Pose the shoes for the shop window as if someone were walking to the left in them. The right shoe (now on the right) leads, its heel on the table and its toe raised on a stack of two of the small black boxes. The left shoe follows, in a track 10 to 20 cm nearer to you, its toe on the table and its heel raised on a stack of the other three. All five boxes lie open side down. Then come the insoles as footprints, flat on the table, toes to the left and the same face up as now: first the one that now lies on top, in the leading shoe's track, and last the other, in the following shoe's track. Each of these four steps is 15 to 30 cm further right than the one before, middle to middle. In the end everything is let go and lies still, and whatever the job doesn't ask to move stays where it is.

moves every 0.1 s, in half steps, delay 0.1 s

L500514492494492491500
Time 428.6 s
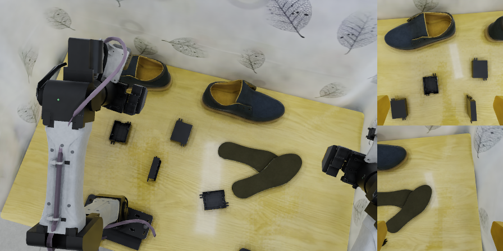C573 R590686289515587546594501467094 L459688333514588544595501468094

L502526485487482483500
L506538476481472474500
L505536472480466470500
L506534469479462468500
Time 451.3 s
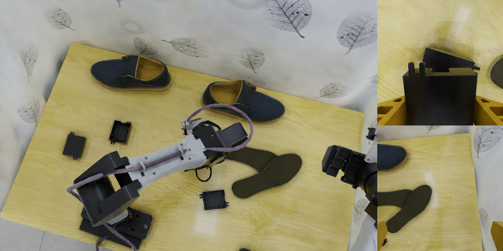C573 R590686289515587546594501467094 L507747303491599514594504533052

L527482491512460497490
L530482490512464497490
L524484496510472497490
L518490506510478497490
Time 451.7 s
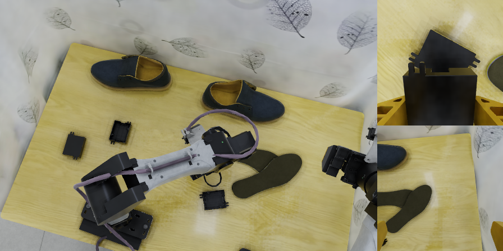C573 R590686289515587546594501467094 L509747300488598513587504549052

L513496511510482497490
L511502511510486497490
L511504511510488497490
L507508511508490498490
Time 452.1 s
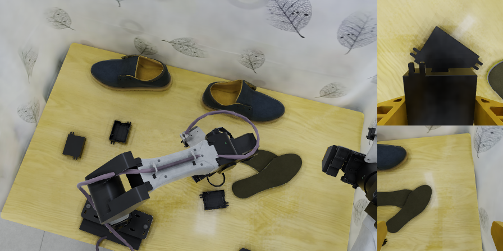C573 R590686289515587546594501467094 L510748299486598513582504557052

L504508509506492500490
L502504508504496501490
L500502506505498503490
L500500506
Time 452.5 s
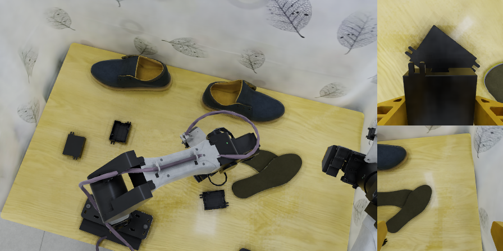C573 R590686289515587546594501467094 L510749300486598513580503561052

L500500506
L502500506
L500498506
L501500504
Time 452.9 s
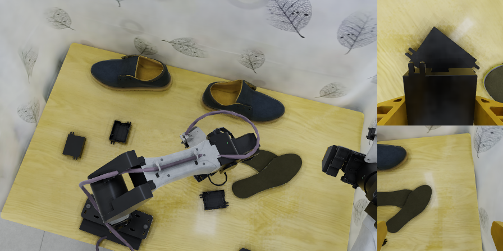C573 R590686289515587546594501467094 L510749300486598514579503561052

hold
hold
hold
hold
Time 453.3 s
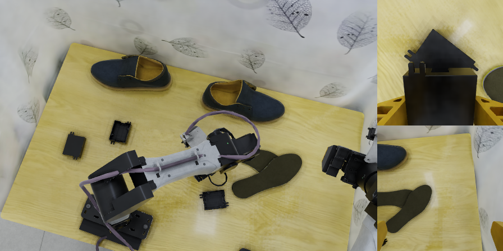C573 R590686289515587546594501467094 L510749301485598516579502561052

hold
L491510513
L483520523
L476526525
L473518522
L477518516
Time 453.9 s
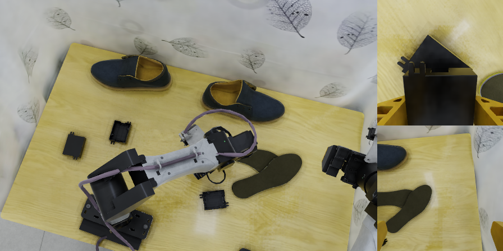C573 R590686289515587546594501467094 L510752303487598516579500562052

L482522511
L482522511
L482522509
L482520511
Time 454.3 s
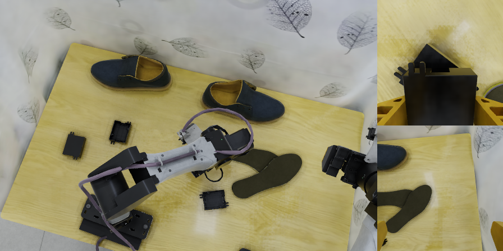C573 R590686289515587546594501467094 L508755305487598516579500561052

L482520511
L482520509
L484514508
L485508506
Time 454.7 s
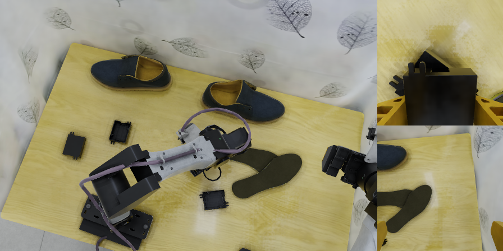C573 R590686289515587546594501467094 L508757306487598516579500561052

L487504506
L489504505
L489504505
L491502504
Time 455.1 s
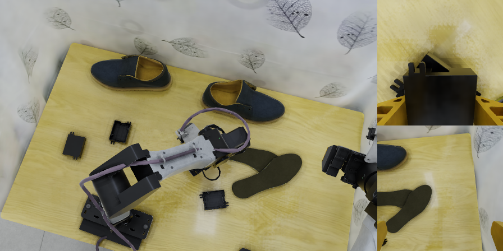C573 R590686289515587546594501467094 L507758306486598516579501561052

L494502502
hold
hold
hold
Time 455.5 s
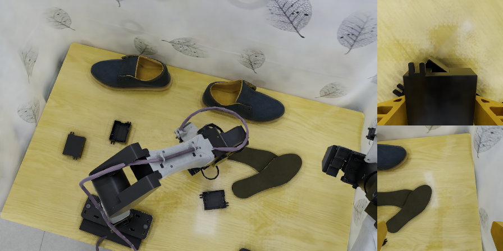C573 R590686289515587546594501467094 L506758306485598516580502560052

hold
L500500500499500498536
L500500500499500498536
L500498500500498500528
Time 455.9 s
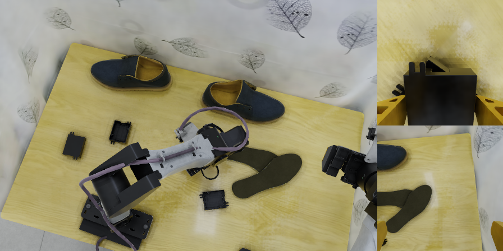C573 R590686289515587546594501467094 L506758306486598516580502560072

hold
L504496499
L504496501
L511476503506500490500
L516456506510500483500
L501430510509494485500
L485414512506490492500
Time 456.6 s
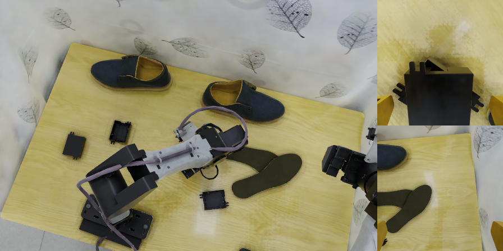C573 R590686289515587546594501467094 L506756307488598517580499560087

L460430521503480497500
L451446534506472498500
L443462534506470500500
L438474533507470502500
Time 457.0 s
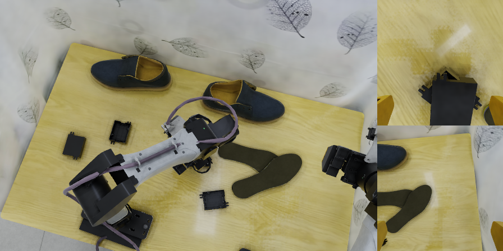C573 R590686289515587546594501467094 L498747309485598515573500568087

L430480531507470504500
L428486525504472507500
L421494521503470510500
L419498521505470511500
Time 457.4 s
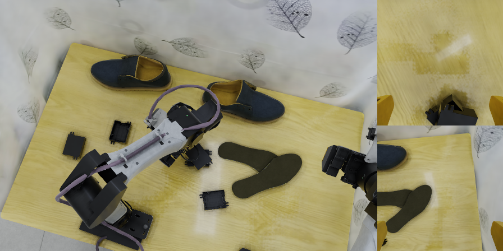C573 R590686289515587546594501467094 L487745315480597514561501579087

L422500518505472511500
L420498519505472511505
L416500520506470513505
L420500519507472513500
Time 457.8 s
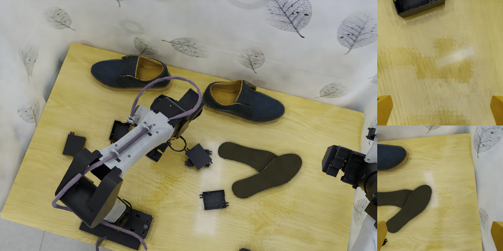C573 R590686289515587546594501467094 L475746319473596512547503588090

L418502519507472513500
L423502520509474512500
L428502519509478512500
L446502514507484511500
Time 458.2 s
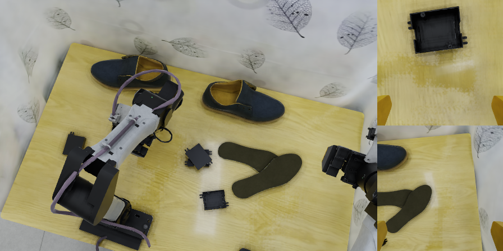C573 R590686289515587546594501467094 L462747322466593508532504595091

L457506509504488509500
L465510507504492507500
L468514504502494506500
L473516501500496506500
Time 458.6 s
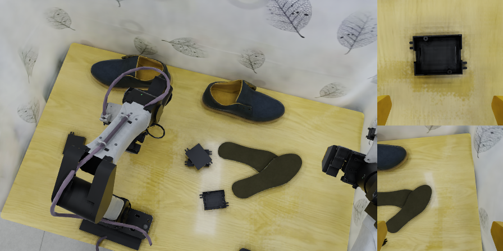C573 R590686289515587546594501467094 L456748325462592509525501597091

L477514500498498507500
L479514497497500505500
L479514499497500505500
L479514499497500505500
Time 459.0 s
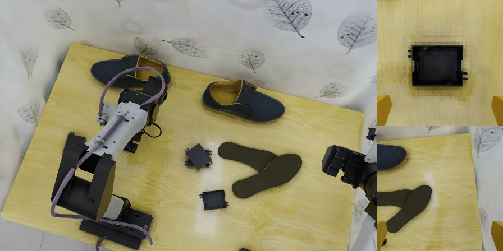C573 R590686289515587546594501467094 L453750325461592509522500598091

L483512498
L486510495497500505500
L490506494
L493506496
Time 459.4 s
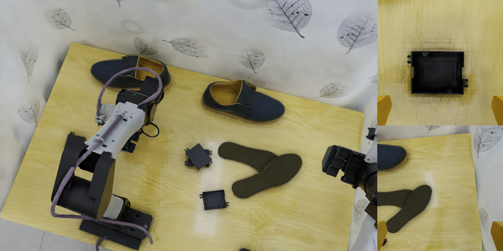C573 R590686289515587546594501467094 L451751326461591509521500598091

L493506496
L493506496
L495504497
hold
hold
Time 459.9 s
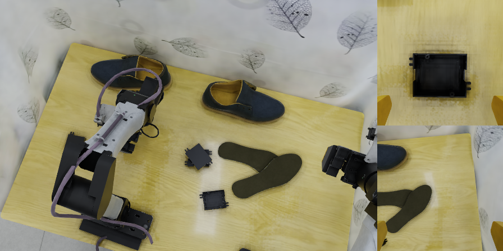C573 R590686289515587546594501467094 L450752325459591508521501598091

hold
hold
L492518500
L484530500
L481536497496502501500
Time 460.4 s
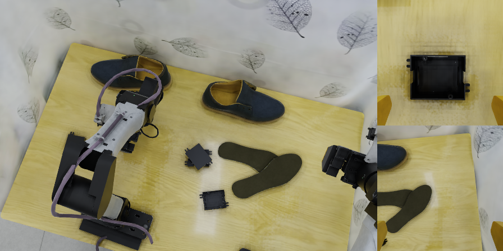C573 R590686289515587546594501467094 L450753326459591509521500598091

L486522495
L491518498
L492516502
L492518500
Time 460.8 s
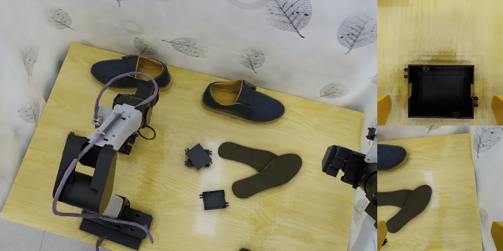C573 R590686289515587546594501467094 L447758326459591508522501598091

L491518498
L492516500
L492516500
L494514500
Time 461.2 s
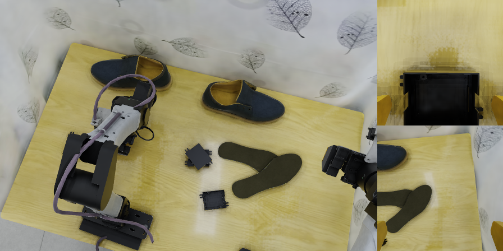C573 R590686289515587546594501467094 L446761326459591508522501598091

L496510499
L498504501
hold
hold
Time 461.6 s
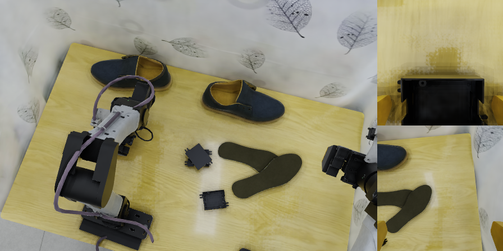C573 R590686289515587546594501467094 L445762326459591508522502597091

hold
L500500500500500500460
L500500500500500500460
L501500502500500500460
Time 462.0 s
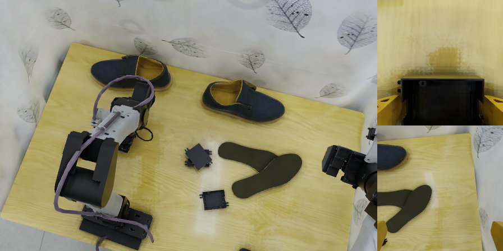C573 R590686289515587546594501467094 L445762326459591508522502597068

L500500500500500500460
L500500500500500500460
L501498502500500500460
R483508507505496511500 L503478510512500497490
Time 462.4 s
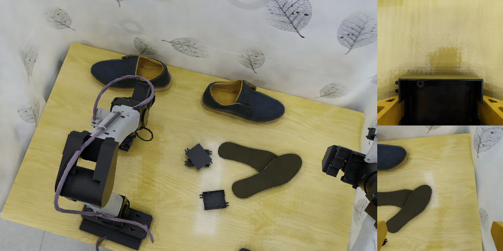C573 R590686289515587546594501467094 L445763326459591507522502597064

R466516511510494524500 L505458519521500494490
R447524518518490537500 L521438515515502488490
R435524519522488544500 L537426507503506481490
R428520519525488549500 L561430505494510469490
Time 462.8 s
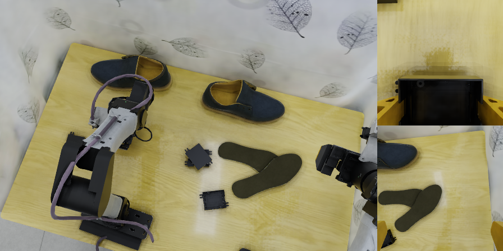C573 R586690291505587549595512471094 L445757326461591511522498597064

R425518520528488551500 L585432515495514458490
R441508513521492540500 L572450516499512463490
R441508511521492540500 L581454510496514460490
R438508516524490543500 L589450501493518456490
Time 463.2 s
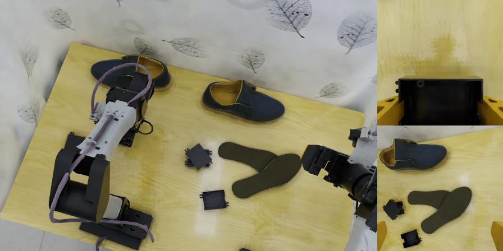C573 R577694294485580558592533478094 L452750325474596505525502597064

R430516516523488550500 L604442502491520451490
R424516516524488554500 L610442500490520447490
R422514517525486555500 L611442498489520443490
R419512513525486557500 L612444493489522443490
